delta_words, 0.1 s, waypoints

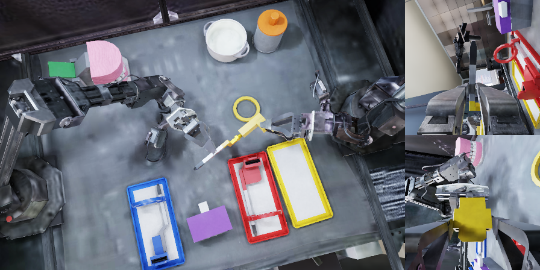R 148 749 212, -96 25 15, 26 96 9, 44. L 19 757 153, 59 -10 -80, 27 96 7, 8. Camera 887, 0 97 24, 100 1 0

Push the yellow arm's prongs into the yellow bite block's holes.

R away 1 tipaway 0 close 44 L right 5 up 2 away 5 tipaway 1 close 8
